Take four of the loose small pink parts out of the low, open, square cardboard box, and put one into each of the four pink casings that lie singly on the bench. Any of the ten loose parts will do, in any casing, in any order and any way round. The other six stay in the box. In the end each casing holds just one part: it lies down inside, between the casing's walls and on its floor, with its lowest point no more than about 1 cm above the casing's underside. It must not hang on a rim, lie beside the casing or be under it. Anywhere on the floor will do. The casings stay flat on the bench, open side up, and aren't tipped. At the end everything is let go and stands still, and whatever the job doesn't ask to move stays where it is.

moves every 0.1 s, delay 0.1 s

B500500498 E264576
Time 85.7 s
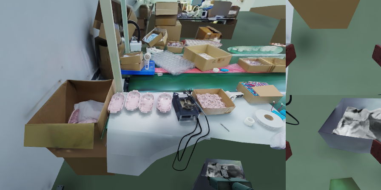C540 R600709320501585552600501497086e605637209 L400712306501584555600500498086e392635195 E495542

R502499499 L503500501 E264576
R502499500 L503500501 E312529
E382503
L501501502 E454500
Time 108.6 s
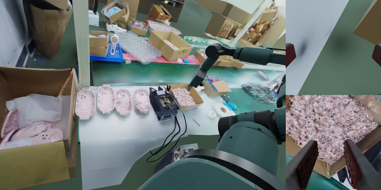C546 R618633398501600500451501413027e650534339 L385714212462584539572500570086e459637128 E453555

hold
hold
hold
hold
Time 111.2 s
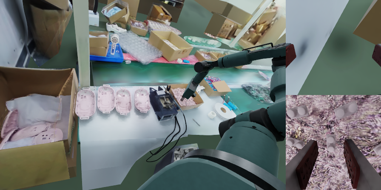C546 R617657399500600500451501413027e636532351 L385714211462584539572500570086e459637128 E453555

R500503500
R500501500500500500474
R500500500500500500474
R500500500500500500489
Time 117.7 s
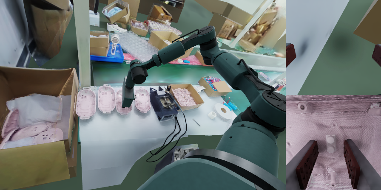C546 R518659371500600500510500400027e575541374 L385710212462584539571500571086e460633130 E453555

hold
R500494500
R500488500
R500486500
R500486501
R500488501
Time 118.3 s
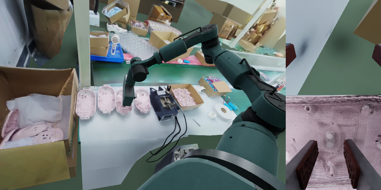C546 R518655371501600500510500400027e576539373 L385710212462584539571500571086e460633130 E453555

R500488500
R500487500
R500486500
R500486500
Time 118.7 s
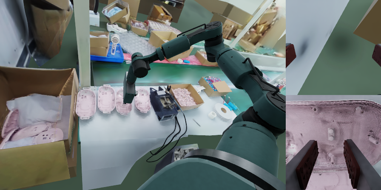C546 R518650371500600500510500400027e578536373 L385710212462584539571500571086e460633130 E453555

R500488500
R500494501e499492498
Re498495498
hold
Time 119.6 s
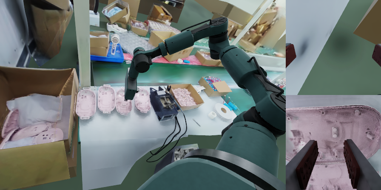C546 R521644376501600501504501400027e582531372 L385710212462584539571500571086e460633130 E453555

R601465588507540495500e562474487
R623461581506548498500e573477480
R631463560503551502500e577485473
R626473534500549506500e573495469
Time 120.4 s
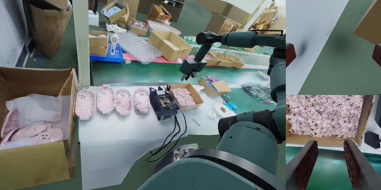C546 R610628413502600500408502461027e632526352 L385714212462584539572500570086e459637128 E453555

hold
hold
hold
hold
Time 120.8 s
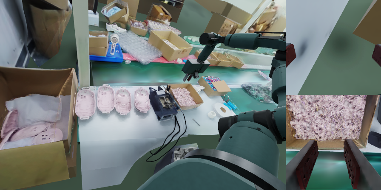C546 R612628413500600500406500465027e634527350 L385714211462584539572500570086e459637128 E453555

hold
R500506500
R500512501
R499514500
R499514500
R500514500
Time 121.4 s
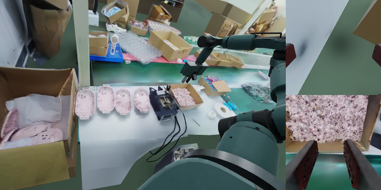C546 R611633413500600500406500465027e633527352 L385714211462584539572500570086e459637128 E453555

R500514500
R500508500
R499508499
R499513500
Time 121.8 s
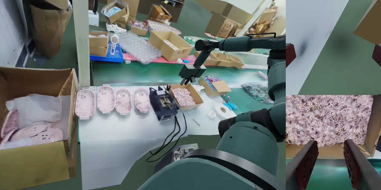C546 R611638413500600500406500465027e631528354 L385714211462584539572500570086e459637128 E453555

R500514500
R500513500
R500514500
R500514499
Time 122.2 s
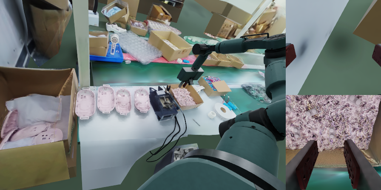C546 R611644413500600500406500465027e628529356 L385714211462584539572500570086e459637128 E453555

R500509499
R500509500500501501500
R500512500
R500514500
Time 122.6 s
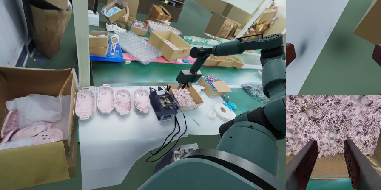C546 R612648413500600500406500465027e626531358 L385714211462584539572500570086e459637128 E453555

R500514500
R500514499
R500514499
R500508500
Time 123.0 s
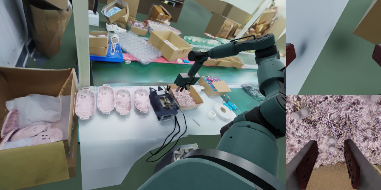C546 R612654413500600500406500466027e623533360 L385714211462584539572500570086e459637128 E453555

R500505500
R500506500
R500505500
R500503500
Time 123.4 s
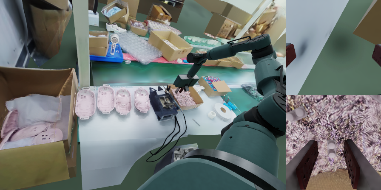C546 R612657413500600500406500466027e622534361 L385714211462584539572500570086e459637128 E453555

R499501500500500500474
R499500500500500500474
R500500500500500500488
R500500500500500500493
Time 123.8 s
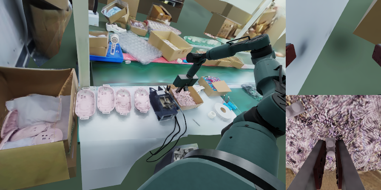C546 R611657414499600500406500465009e621535361 L385714211462584539572500570086e459637128 E453555

R500500500500500500493
R500500500500500500493
R500497500
R500495500
R499491501
R499487501
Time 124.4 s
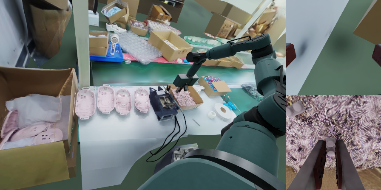C546 R611656414500600500406500465009e622534361 L385714211462584539572500570086e459637128 E453555

R500486500
R500486500
R499486501
R499486501
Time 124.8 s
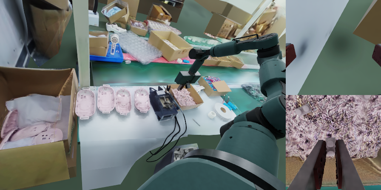C546 R611650414500600500406500465009e625532359 L385714211462584539572500570086e459637128 E453555

R500489500
R500489500
R500487500
R500486501
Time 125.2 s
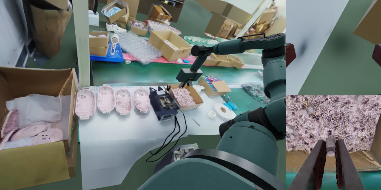C546 R611645413500600500406500465009e628530356 L385714211462584539572500570086e459637128 E453555

R500486500
R499486500
R499486501
R500490501
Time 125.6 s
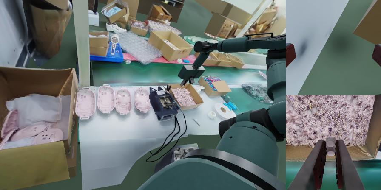C546 R611639413500600500406500465009e630529354 L385714211462584539572500570086e459637128 E453555

R500496500
hold
hold
hold
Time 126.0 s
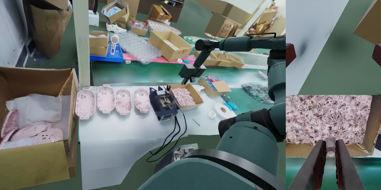C546 R611637413499600500406500465009e630528354 L385714211462584539572500570086e459637128 E453555

hold
R493498502500497499493e496499502
R473495506501490497493e483496509
R447494509502481495493e467494517
R420495508501472494493e451496524
R397501498501465494493e438500526
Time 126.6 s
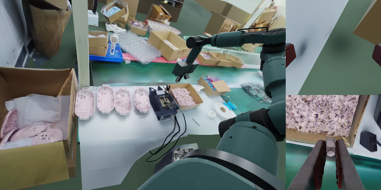C546 R595635416505600502416506447009e620527358 L385714211462584539572500570086e459637128 E453555

R381509482500461495493e429506524
R372516463498458497493e423514520
R371523444497458499493e422521514
R380525428496461501493e426526507
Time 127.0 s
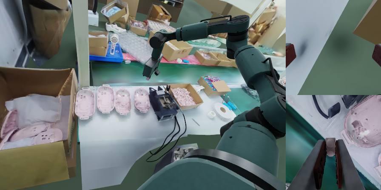C546 R543640405508599506461509408009e591531368 L385714211462584539572500570086e459637128 E453555

R395523419495465503493e435528501
R414518421495470504493e446526496
R440513434496478504493e460521495
R466506459497488503493e478513496
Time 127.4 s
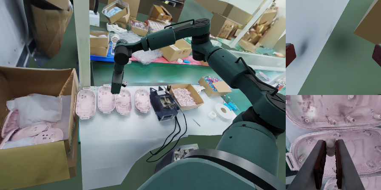C546 R499645374502600502511502401009e564537371 L385710212462584539571500571086e460633129 E453555

R489502486499496501493e493505498
R499500498
hold
hold
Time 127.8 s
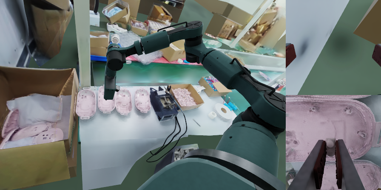C546 R494646367500600500518500402009e559540370 L385710212462584539571500571086e460633129 E453555

hold
R500506500
R500512499
R501514499
R501513499e489494495
R501509499e489489494
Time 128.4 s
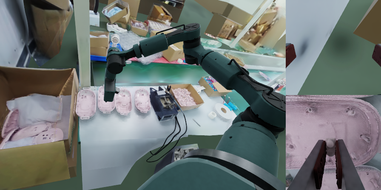C546 R494651367500600500517500402009e558542370 L385710212462584539571500571086e460633129 E453555

R500507500
R500511501
R500514500
R500514500
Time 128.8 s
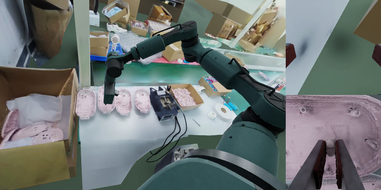C546 R494655367500600500517500401009e555541368 L385710212462584539571500571086e460633129 E453555

R500509500e494500497
R500505500e494497497
R500504500
R500503500500500500519
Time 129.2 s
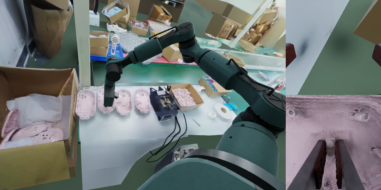C546 R494659367500600500517500401009e552543368 L385710212462584539571500571086e460633129 E453555

R500501500500500500519
R501500500500500500509
hold
hold
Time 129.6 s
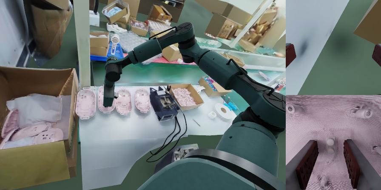C546 R494659367500600501517500401027e552542368 L385710212462584539571500571086e460633129 E453555

hold
R500494500
R500488500
R500486500
R500485500
R501488501
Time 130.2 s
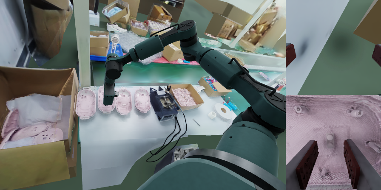C546 R494655367500600501517501402027e553540368 L385710212462584539571500571086e460633129 E453555

R500488501
R500487500
R500486500
R501486500e501487497
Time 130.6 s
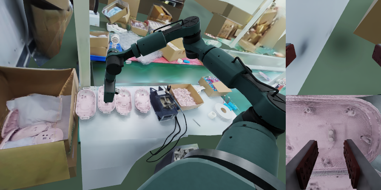C546 R494650367500600501517501402027e554537367 L385710212462584539571500571086e460633129 E453555

R500488500e500488497
R500494501
hold
hold
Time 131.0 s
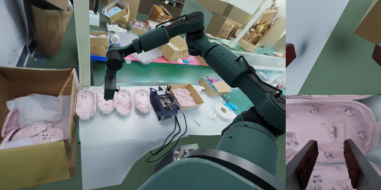C546 R494646367500600501517501401027e555533367 L385710212462584539571500571086e460633129 E453555

hold
R507499509500502500500e505499501
R526498533501510498500e518496505
R554496561502520496500e534492508
R581493580503529496500e551488509
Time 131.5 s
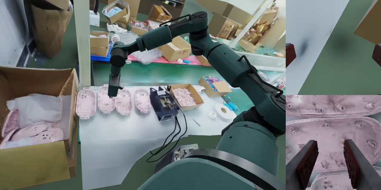C546 R502645377502600501507501400027e561532368 L385710212462584539571500571086e460633129 E453555

R606489587502536497500e564487507
R627486582502539498500e573488502
R641486568502542500500e578490495
R646487547501542502500e578493488
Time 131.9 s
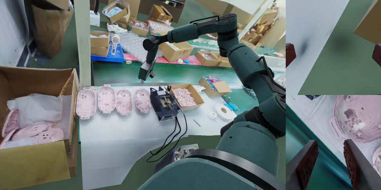C546 R550640413507600502454505411027e588527370 L385710212462584539571500570086e460633130 E453555

R643490527501540503500e574497482
R629494509501537504500e566501478
R607497497501531504500e554503478
R579500491501522503500e540504481
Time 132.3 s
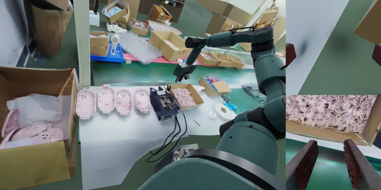C546 R608637424503600500413503451027e617526364 L385710212462584539571500570086e460633130 E453555

R546501492500513502500e523503488
R515500497500505501500e507502496
hold
hold
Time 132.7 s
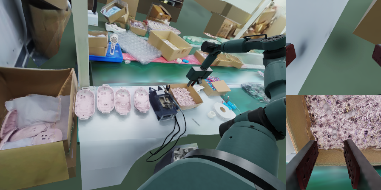C546 R627641418500600500406500467027e628531356 L385714211462584539572500570086e459637128 E453555

hold
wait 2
R499506501
R499512501
R499514500
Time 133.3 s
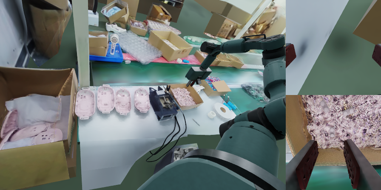C546 R627642418500600500406500467027e627531357 L385714211462584539572500570086e459637128 E453555

R499514500
R499514501
R500509500
R500509500
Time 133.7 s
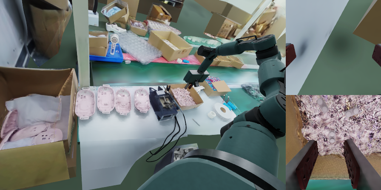C546 R627648418500600500406500467027e624533359 L385714211462584539572500570086e459637128 E453555

R499512501
R499514500
R500514500
R500514500
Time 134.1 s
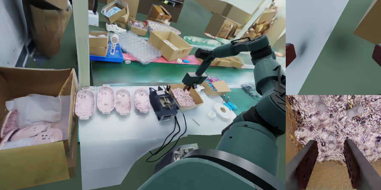C546 R627653419500600500406500467027e622536362 L385714211462584539572500570086e459637128 E453555

R499509500
R500506499
R500506500
R500504500
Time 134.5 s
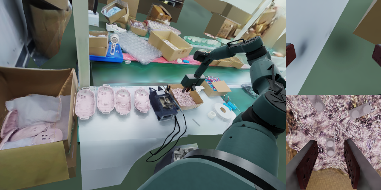C546 R627657418501600500406500467027e620538363 L385714211462584539572500570086e459637128 E453555

R500502500
R499501500500500500474
R499501500500500500474
R500500500500499500488
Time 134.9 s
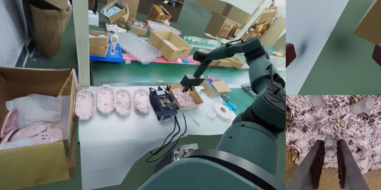C546 R626658419500600501405500467010e619539363 L385714211462584539572500570086e459637128 E453555

R500500500500500500493
R500500500500500500493
R500500500500500500493
R500497500
R500495500
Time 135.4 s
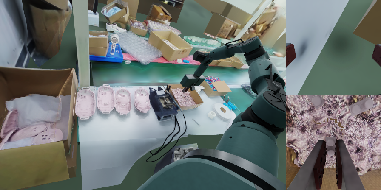C546 R626658419500600501406500467009e619539363 L385714211462584539572500570086e459637128 E453555

R500491501
R499487501
R499486500
R499486500
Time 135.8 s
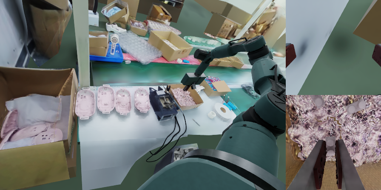C546 R626654419500600501406501467009e621536362 L385714211462584539572500570086e459637128 E453555

R500486501
R500486501
R499486500
R499485500
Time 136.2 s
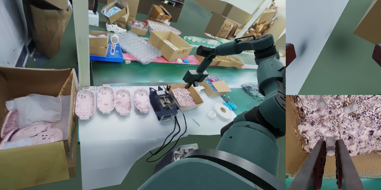C546 R626648419500600501406500467009e624533360 L385714211462584539572500570086e459637128 E453555

R500485501
R500486501
R499492501
hold
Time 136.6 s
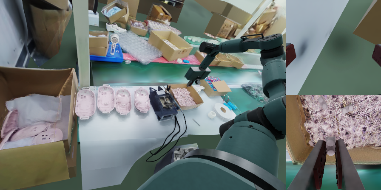C546 R626642419500600501406500467009e627531357 L385714211462584539572500570086e459637128 E453555

hold
hold
R494500501499498500493e496500502
R479499505499494499493e487499507
R457498509500489498493e476498511
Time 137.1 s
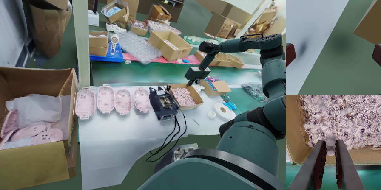C546 R624642419501600499406501465009e625531358 L385714211462584539572500570086e459637128 E453555

R435497511500483497493e465498515
R417498509499479496493e455500518
R401501501499475496493e446502518
R387505491499472496493e438504516
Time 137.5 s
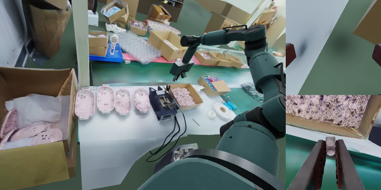C546 R594641423506600500419505441009e608531364 L385714211462584539572500570086e459637128 E453555

R378508478498470497493e432508512
R373510463498468498493e429511507
R374512448499468499493e429513501
R379513434499468500493e431515494
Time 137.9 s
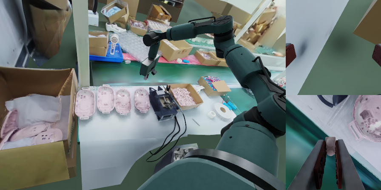C546 R541644411510600502454506411009e580534368 L385714211462584539572500570086e460637128 E453555

R388512423498470501493e434517489
R400509416498472503493e440517485
R414506415498474504493e448516482
R430503420498478504493e456515481
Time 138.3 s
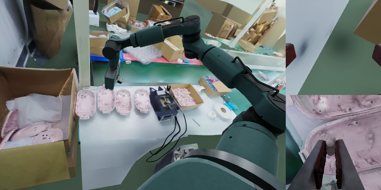C546 R493645380506600503498503400009e552537366 L385710212462584539571500571086e461633129 E453555

R447501430498483504493e465512482
R464500447498488503493e475508486
R480500468498493502493e486505491
R493500488499497501493e495502497
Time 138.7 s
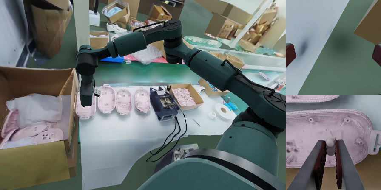C546 R472646352501600501521500402009e538542360 L385710212462584539571500571086e461633129 E453555

hold
hold
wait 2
R500505501
R499511502
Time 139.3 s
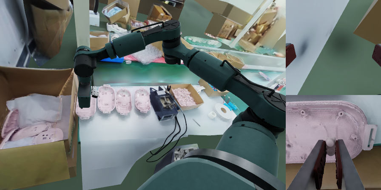C546 R471646351500600500522500402009e537542359 L385710212462584539571500571086e461633129 E453555

R500514503
R500514503e491496492
R500508501e490490491
R500507500
